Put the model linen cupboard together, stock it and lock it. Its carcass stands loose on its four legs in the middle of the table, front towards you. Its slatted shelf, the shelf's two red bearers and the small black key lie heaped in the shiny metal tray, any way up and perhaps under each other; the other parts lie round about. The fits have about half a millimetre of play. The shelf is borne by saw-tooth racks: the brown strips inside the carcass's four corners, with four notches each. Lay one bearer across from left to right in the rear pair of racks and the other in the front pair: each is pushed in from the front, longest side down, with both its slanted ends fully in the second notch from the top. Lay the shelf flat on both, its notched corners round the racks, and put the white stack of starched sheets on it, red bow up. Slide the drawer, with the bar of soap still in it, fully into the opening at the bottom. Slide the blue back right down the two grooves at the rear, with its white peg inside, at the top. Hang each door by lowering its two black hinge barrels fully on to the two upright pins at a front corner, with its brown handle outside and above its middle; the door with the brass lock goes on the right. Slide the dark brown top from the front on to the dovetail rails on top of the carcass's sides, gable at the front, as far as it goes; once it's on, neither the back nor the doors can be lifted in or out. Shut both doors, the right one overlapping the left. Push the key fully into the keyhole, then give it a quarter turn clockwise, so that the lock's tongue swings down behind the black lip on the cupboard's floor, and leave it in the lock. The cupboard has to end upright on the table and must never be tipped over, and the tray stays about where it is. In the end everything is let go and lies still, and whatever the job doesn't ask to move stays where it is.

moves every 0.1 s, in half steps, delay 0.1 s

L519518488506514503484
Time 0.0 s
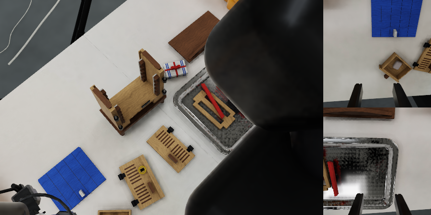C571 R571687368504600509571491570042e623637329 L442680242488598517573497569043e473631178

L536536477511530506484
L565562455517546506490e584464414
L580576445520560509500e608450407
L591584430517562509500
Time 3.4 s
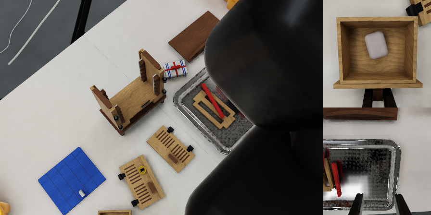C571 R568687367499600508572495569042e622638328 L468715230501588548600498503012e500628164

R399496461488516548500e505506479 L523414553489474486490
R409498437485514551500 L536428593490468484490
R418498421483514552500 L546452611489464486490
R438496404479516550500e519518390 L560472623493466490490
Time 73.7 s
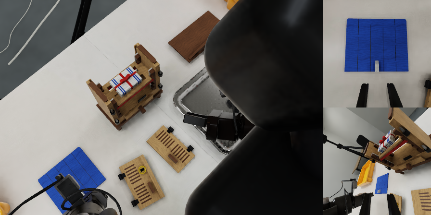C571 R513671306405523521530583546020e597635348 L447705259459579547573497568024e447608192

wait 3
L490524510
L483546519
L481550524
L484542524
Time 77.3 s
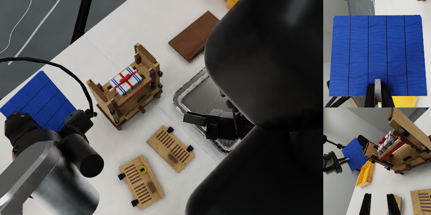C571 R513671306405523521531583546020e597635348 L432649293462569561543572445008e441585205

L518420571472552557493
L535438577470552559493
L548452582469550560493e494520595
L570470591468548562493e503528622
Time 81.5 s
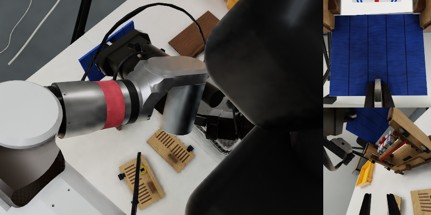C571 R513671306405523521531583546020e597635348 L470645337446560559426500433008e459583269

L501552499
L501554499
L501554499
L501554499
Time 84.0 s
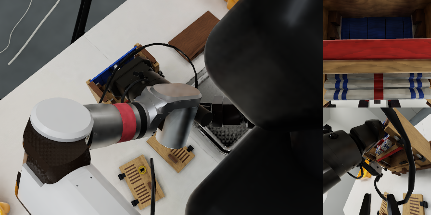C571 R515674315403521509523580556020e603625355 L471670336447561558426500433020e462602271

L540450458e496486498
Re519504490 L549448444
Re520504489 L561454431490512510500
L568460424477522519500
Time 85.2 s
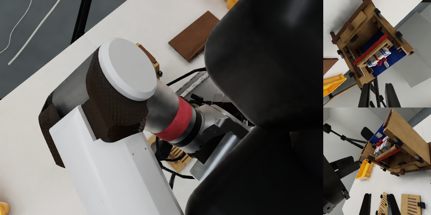C571 R515674314403522509523580555020e607624354 L491662312442566548420445478020e481583284

hold
hold
hold
hold
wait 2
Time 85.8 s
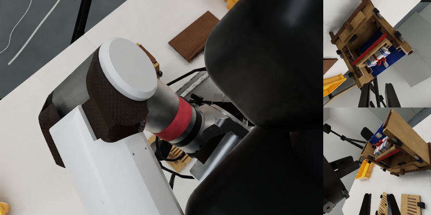C571 R515674314403522509523580555020e607624353 L491662312441565548420444478020e480582284

L497504500502490487500
L496506498505480473500
L490510498508466453500
L489512497510456441500
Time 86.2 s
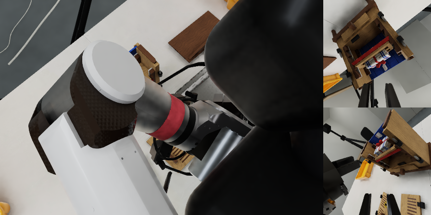C571 R515674314403522509523580555020e608624353 L490663312448574542415460465020e473582280

L487512495513450438500
L489514494513450438500
L489518491514450439500e417544422
L489518491517446440500e424552418
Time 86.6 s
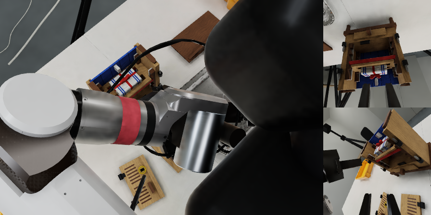C571 R515674314403522509523580555020e608624353 L488665311467587536422496438020e460584270

L495524489518444438500
L493522490518444441500
L495524486517444442500
L495526486520442442500
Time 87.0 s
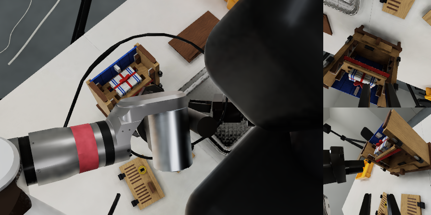C571 R515674314403522509523580555020e608624353 L487670309491592539459532415020e448594254

L499528484521440444500e472560413
L502530479520440445500
L509532475518438447500
L510534473519436448500
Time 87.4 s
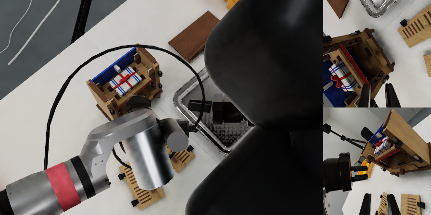C571 R515674314403522509523580555020e608624353 L487675306507585553514551415020e443604237

L516536471519436448500
L518540466518436449500
L523540467517434454500
L528540465515430455500e550592427
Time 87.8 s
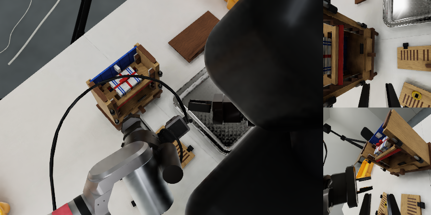C571 R515674314403522509523580555020e608624353 L490682301507573568568547443020e445618223

L536540465512428458500e566598436
L538544464508426459500
L539542468505426465500
L539542468501426469500
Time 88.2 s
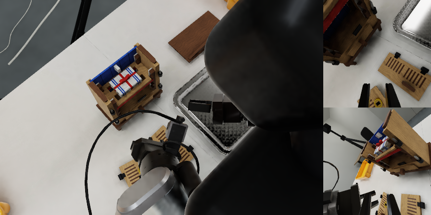C571 R515674314403522509523580555020e608624353 L496690295489567574596525492020e459636212

L546540470498426472500
L546540470496424473500e626572487
L546538473495428474500e629558487
L544540471493430476500
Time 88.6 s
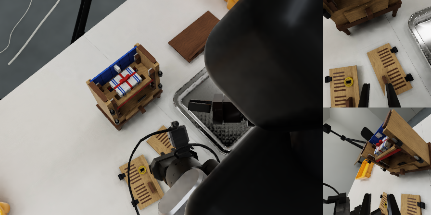C571 R515674314403522509523580555020e608624353 L505699288463573558587505549020e482652209

L533530479495446480500
L524520485497462486500
L507510493497480494500e540506492
L502506496499494499500e523502492
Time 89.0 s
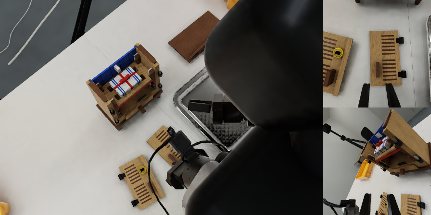C571 R515674314403522509523580555020e608624353 L510703285457578545571499571020e496656209

L497502497
hold
hold
hold
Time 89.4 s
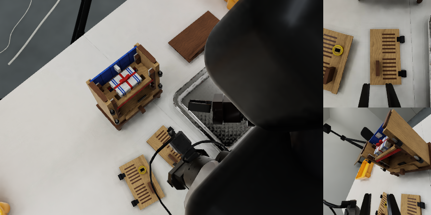C571 R515674314403522509523580555020e608624353 L511704285456579544570498572020e498657208

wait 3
L490522510
L481544521
L476550521
L480542519
L487530512
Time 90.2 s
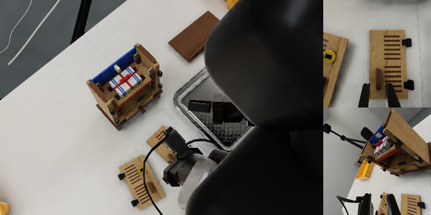C571 R515674314403522509523580555020e608624353 L507713288456578544569499572020e497657209

L491520511
L496514510
L496512510
L497508506501498499480
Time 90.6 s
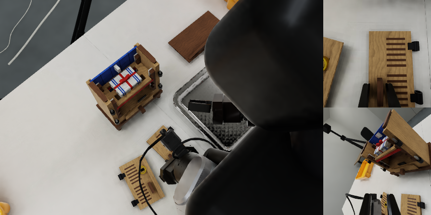C571 R515674314403522509523580555020e608624353 L505717289456578544569499572020e496657211

L498502504501498499480
L500500503500500500491
L501500501500500500493
L501500501500500500493
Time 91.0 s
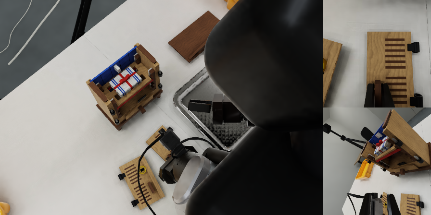C571 R515674314403522509523580555020e608624353 L505717290456578544569498573008e496657211

L501500501500500500493
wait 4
L500472500
L500444500
L499428501516486485493
L494428497529470472493
L492450489536458463493
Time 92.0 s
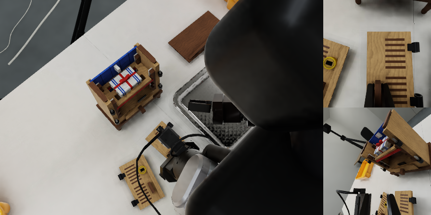C571 R515674314403522509523580555020e608624353 L505704290459578547560484578008e496655206

L493470490540454458493
L489478488540450458493
L489476491539450457493
L486476497538448456493
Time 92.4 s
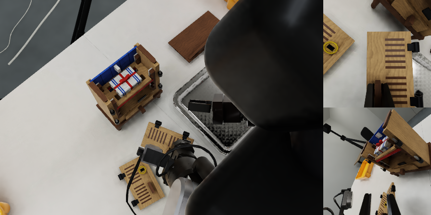C571 R515674314403522509523580555020e608624353 L504699290464575556525450583008e500652194

L484474501536446454493e558478450
L483470508533446454493e567482466
L483470511532444450493
L481468515532444450493
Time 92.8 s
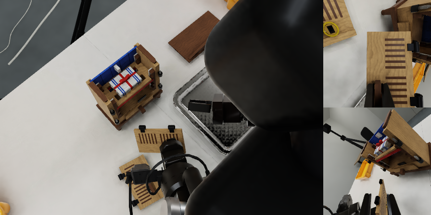C571 R515674314403522509523580555020e608624353 L501693292466571562467430563008e512648185

L480468517531446448493
L481466518532446447493
L478466518532448447493
L478466521534448448493
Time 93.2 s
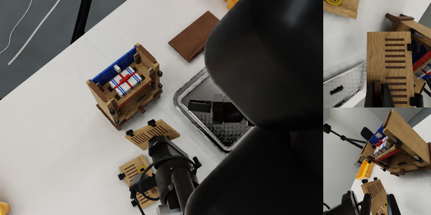C571 R515674314403522509523580555020e608624353 L497686296469569565423442526008e525646186

L475462526534446448493
L474462533532446450493
L471458539532444453493e558500558
L469458543529446455493e510516548
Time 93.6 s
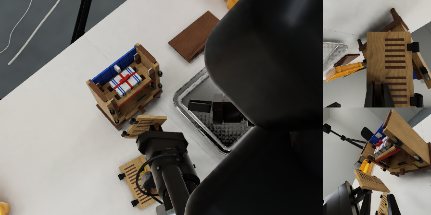C571 R515674314403522509523580555020e608624353 L493680301468565569406469485008e536646193

L472458549529450461493
L474466548522466474493
L476478542513480485493e454532539
L472490535506490494493e448530533
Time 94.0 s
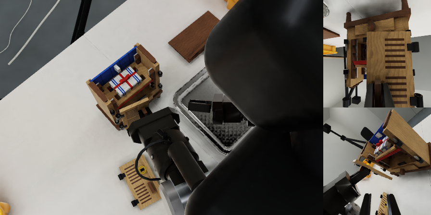C571 R515674314403522509523580555020e608624353 L486673311462562568413501451008e534651203

L475498532503498500493
L483502517
L493500504e484506504
Le489504500
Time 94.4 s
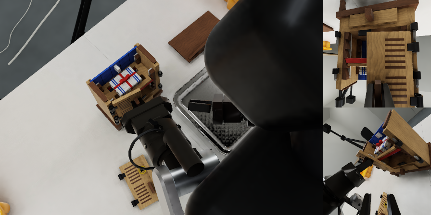C571 R515674314403522509523580555020e608624353 L483673315462562569413502450008e528654207

hold
hold
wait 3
L496498501499502501493
L494500503
